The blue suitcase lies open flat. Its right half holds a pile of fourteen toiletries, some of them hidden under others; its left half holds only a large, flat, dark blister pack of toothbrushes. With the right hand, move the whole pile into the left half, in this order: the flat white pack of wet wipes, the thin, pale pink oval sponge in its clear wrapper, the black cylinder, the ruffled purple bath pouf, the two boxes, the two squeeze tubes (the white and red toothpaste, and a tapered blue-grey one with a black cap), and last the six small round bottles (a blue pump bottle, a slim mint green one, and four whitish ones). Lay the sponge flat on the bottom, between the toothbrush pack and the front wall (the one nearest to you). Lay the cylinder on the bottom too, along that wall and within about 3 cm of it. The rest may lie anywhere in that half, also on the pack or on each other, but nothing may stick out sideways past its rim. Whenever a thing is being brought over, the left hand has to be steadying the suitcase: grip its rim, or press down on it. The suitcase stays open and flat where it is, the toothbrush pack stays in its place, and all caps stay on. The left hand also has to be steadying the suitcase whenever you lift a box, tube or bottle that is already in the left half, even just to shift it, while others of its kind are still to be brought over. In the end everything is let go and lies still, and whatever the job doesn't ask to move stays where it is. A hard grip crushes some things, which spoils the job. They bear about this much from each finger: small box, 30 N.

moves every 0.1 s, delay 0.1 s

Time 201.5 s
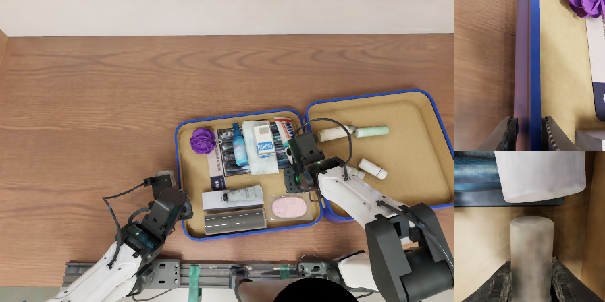C570 R545724307498598520599499512030 L464720298517575564594469512014

R499499502501500500505
R500499502
R500499502
R500499502
R499499502
R498491506502500501500
R496483509504500502500
R495470513506500503500
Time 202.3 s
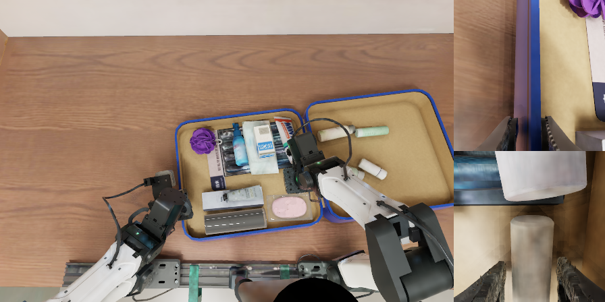C570 R545723307499598519599499512035 L464720298517575564594469512014

R494459515507500503500
R500445518509498503512
R507437520510495502512
R521451513506490500506
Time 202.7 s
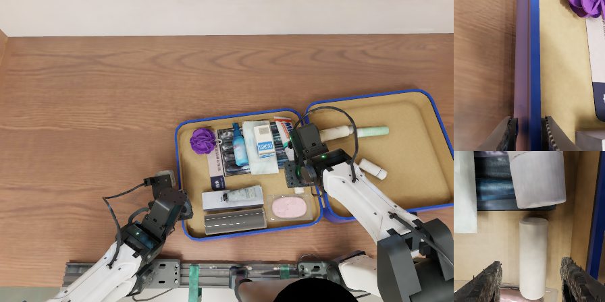C570 R545710310498597523599499513047 L464720298517575564594469512014

R533468506501486498500
R536483497497483496500
R535488498497478498500
R535488503499475500500
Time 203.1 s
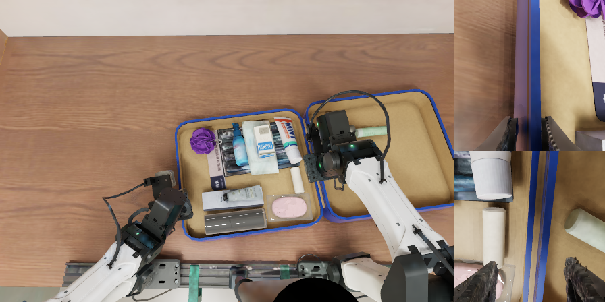C570 R558703310501598519597495522047 L464720298517575564594469512014

R527489505500477501500
R526492506500474502500
R529496506500473503500
R526498505500476504500
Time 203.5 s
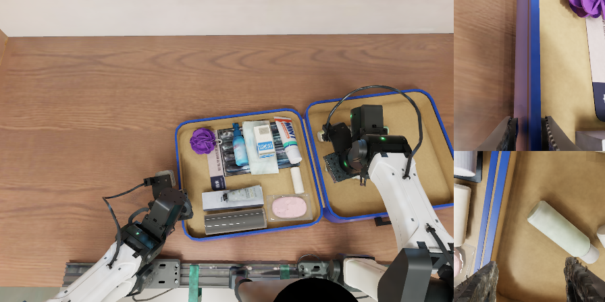C570 R571702311498599516592495539047 L464720298517575564594469512014

R526498506500474504500
R529497508501473504500
R527497508502476504500
R526498507503476504500
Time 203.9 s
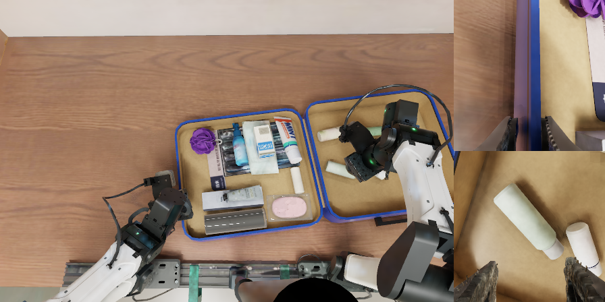C570 R582702312494599513583498556047 L464720298517575564594469512014

R524499507503476504500
R524499508503478504500
R517499506503482503500
R513498506503484504500
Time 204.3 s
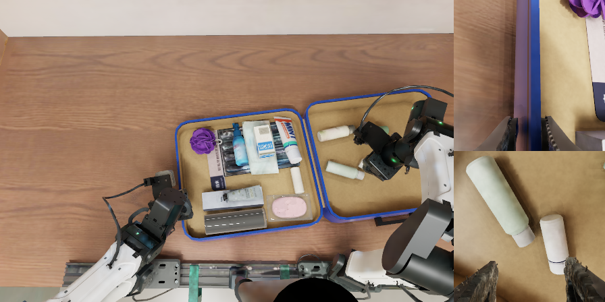C570 R591703313490599511571499570047 L464720298517575564594469512014

R511498505503487504500
R511499505503489504500
R508499504503490504500
R507498504503491504500
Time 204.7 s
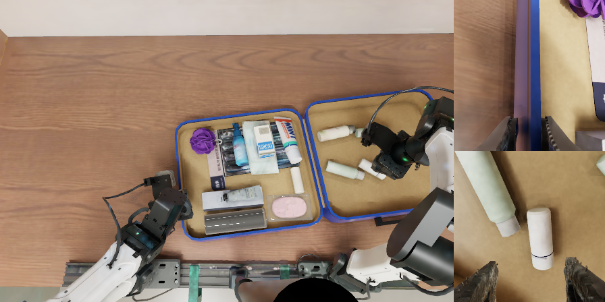C570 R596704314489599511563499577047 L464720298517575564594469512014

R504498504503494504500
R504498503502494504500
R504499502502494504500
R506499503502494505500
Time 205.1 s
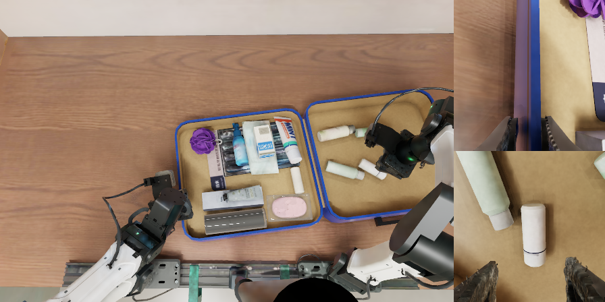C570 R598704314488599511559499581047 L464720298517575564594469512014

R503498502502496504500
R501498503502497504500
R499497503502498504500
R499497502502499504500
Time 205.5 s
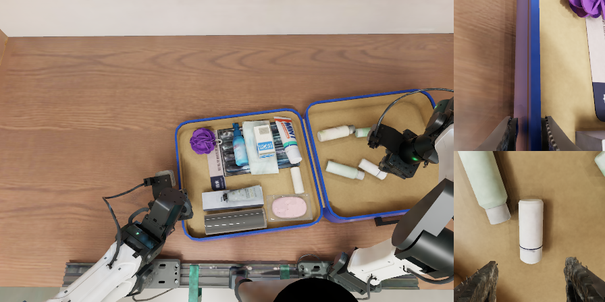C570 R599704314487599510557499582047 L464720298517575564594469512014

R498498502502499504500
R498498502502499504500
R498498502502499503500
R499499502
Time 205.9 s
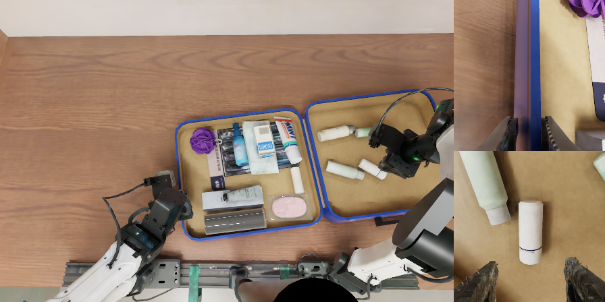C570 R599704315484598511556500583047 L464720298517575564594469512014

hold
hold
hold
hold
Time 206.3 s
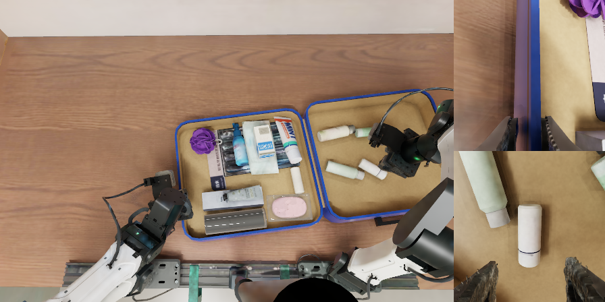C570 R599703315483598512556500583047 L464720298517575564594469512014

R500512495498501501500
R499523491497501502500
R498535488496500502500
R495540486495500502500
R494535487495500502500
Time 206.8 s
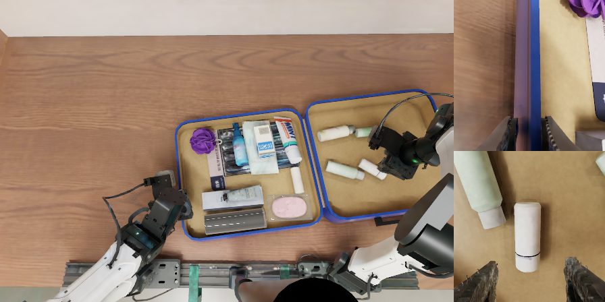C570 R600711315483598511556500583047 L464720298517575564594469512014

R496529490496500502500
R497524492498500501500
R497523492
R495517491
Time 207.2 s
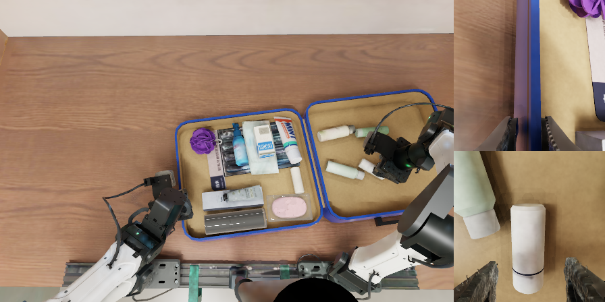C570 R600717315483598511556501583047 L464720298517575564594469512014

R495516491
R496515492498500500500
R495517492
R495515491
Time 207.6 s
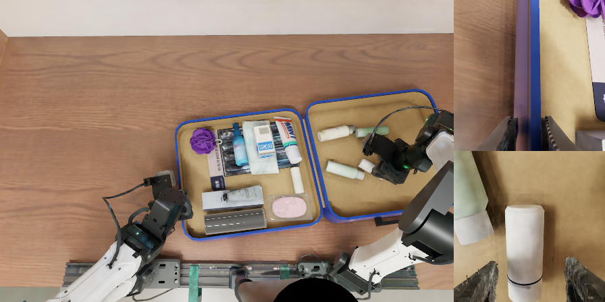C570 R601720315483598512556500583047 L464720298517575564594469512014

R495515492498500501500
R496515493
R495513492
R495511491
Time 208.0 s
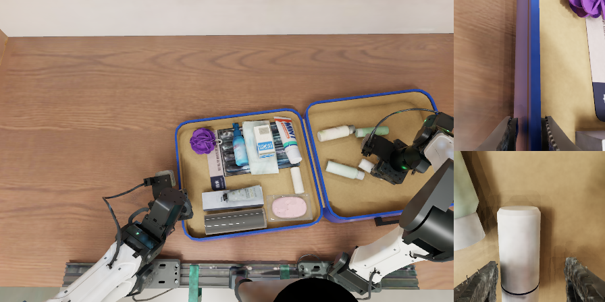C570 R601722316483598512556499583047 L464720298517575564594469512014

R495509491
R495508491
R495508491
R495508492498500500494
R496506493498500500494
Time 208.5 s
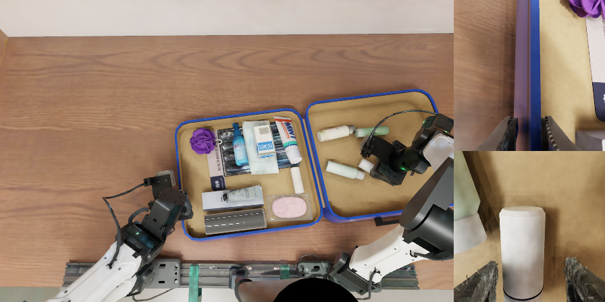C570 R600723314483598511556500583044 L464720298517575564594469512014

R497503496499500500489
R499501498500500499489
R500500499500500499489
R500499500500500499489
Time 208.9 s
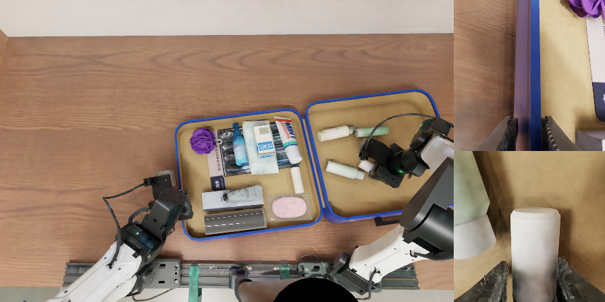C570 R599725313482598511556501583028 L464720298517575564594469512014

R500499500500500499489
R501499500500500499489
R501499500500500499494
R501499500500500499494
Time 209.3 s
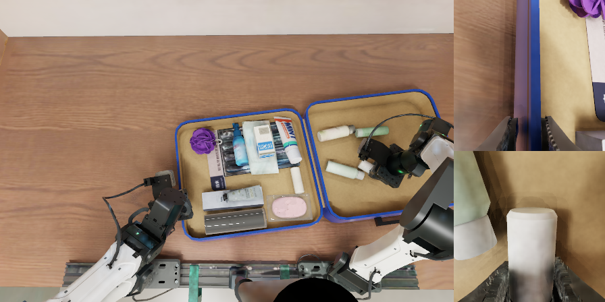C570 R599725313482598511556501583028 L464720298517575564594469512014

R501499500500500499494
R501499500500500499504
hold
R502499500
R502499500
hold
R502492503501500499500
R504486506503500498500
R505475508504500498500
R506465512505500498500
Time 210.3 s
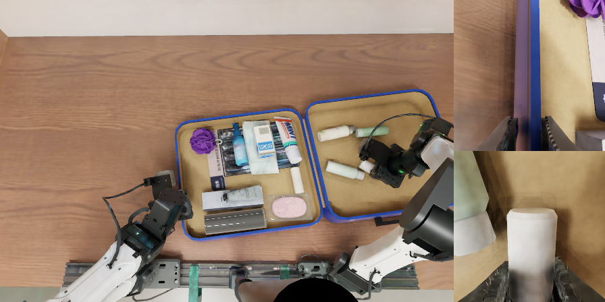C570 R600723312483598510556501583028 L464720298517575564594469512014

R509449518508500497500
R511437523510500495500
R496444516508497497500
R481457508505493498500
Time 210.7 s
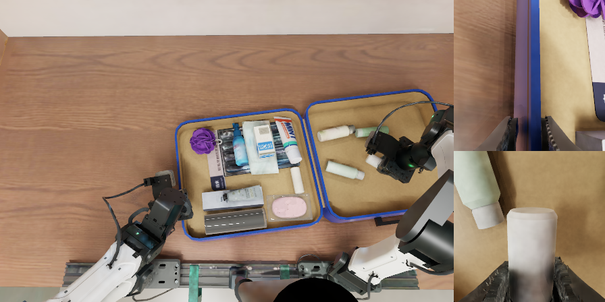C570 R601708315486598513556497583028 L464720298517575564594469512014

R468469500502491501500
R474477502502492501500
R472483500502492501500
R466489497500490501500
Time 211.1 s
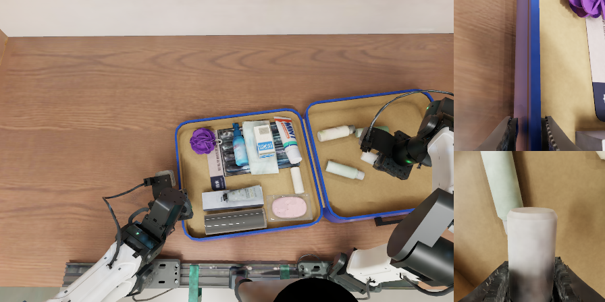C570 R592701313485598511548498588028 L464719298517575564594469512014

R457492492499489502500
R467495491498492502500
R467496492499492502500
R463498493499491502500
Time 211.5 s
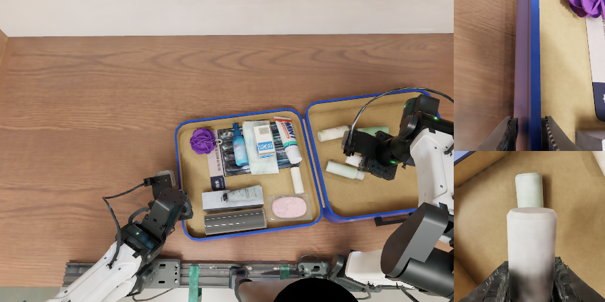C570 R581700311484598508537499593028 L464719298517575564594469512014

R456498491499489502500
R455498491499489502500
R455497492499489502500
R455498492499489502500
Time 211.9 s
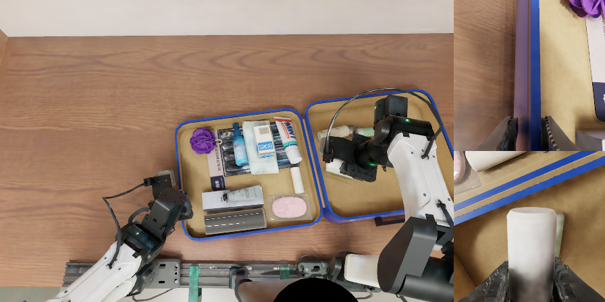C570 R566700309483598504522500598028 L464719298517575564594469512014

R455498491499489502500
R455499490499489502500
R455499490499489502500
R455502489498489502500
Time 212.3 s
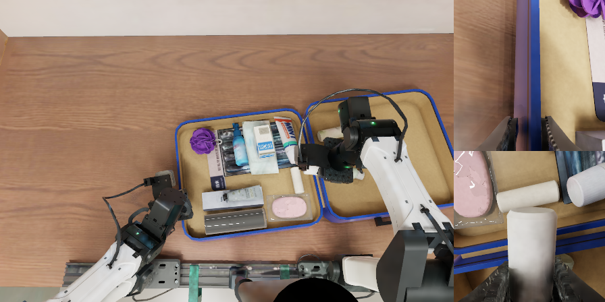C570 R552700306483598500506501600028 L464719298517575564594469512014

R456505489498490502500
R457508490498490502500
R465520489496492502500
R472532488494494501500
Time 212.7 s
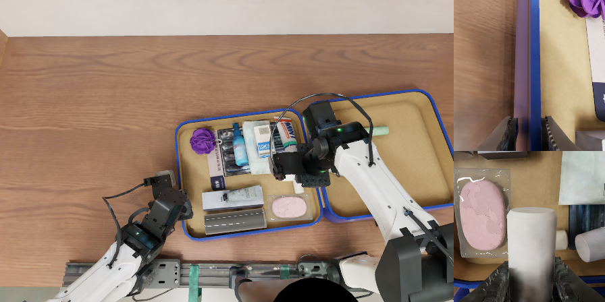C570 R538702304482598500491499600028 L464719298517575564594469512014

R480535486492496500500
R487533490494498501500
R491529496496500502500
R494526497496500502500
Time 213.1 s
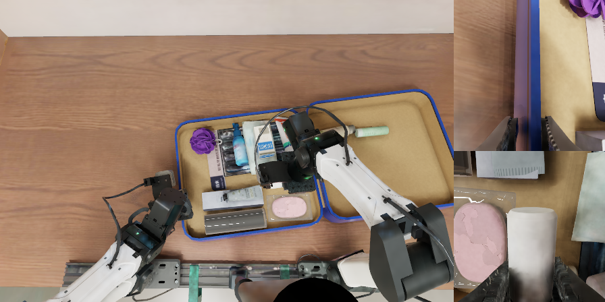C570 R534712303483598497488501599028 L464719298517575564594469512014

R495523496496500502500
R494520497497500502500
R494517497497500502500
R494513496497500502500
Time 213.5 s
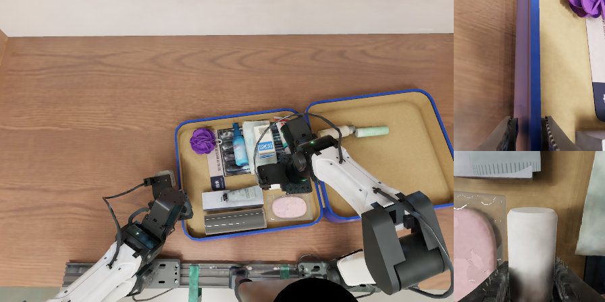C570 R534718303482598498488500599028 L464719298517575564594469512014

R495511495497500502500
R494511496497500502500
R494513496497500502500
R495511496496500502500
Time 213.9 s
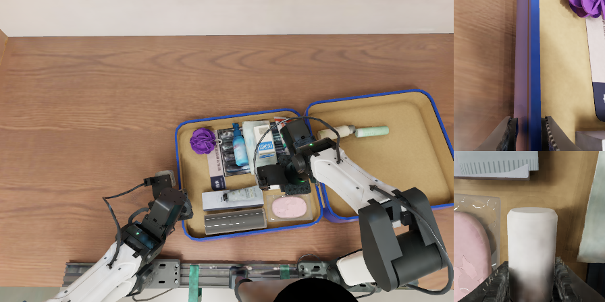C570 R533720304482598499488498599028 L464719298517575564594469512014

R495510496496500502500
R494510498497500502500
R494509498497500502500
R495508495497500502500
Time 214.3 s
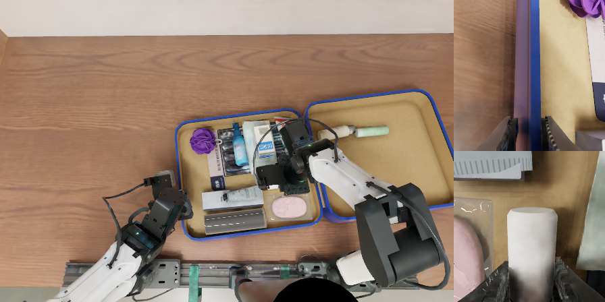C570 R533722304482598500488498599028 L464719298517575564594469512014

R495506495497500502500
R495505495496499502500
R495504496497499502500
R494504496497499502500
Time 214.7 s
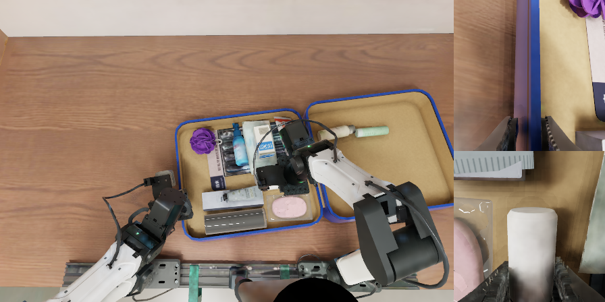C570 R533723304482598499488499599028 L464719298517575564594469512014

R494502497497499502500
R495501498
R497500500
R497498501
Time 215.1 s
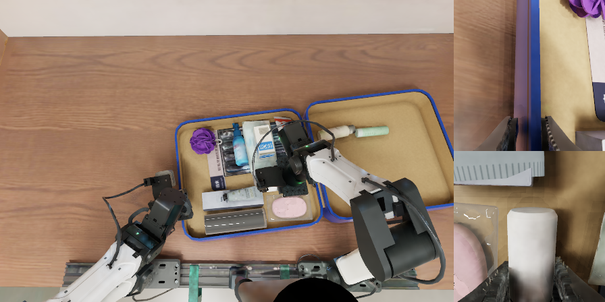C570 R532724303481598497488501599028 L464719298517575564594469512014

R498498501
R499498502
R499498502
R500498503
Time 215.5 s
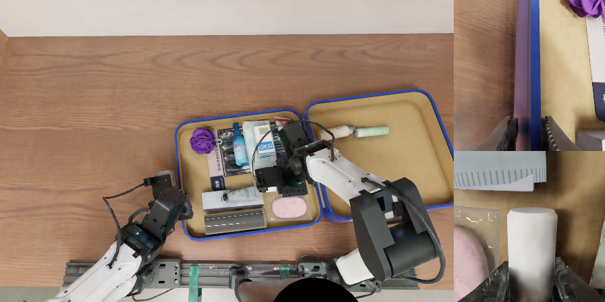C570 R532724303480598496487501599028 L464719298517575564594469512014

R500498503
R499498503
R500499503
hold
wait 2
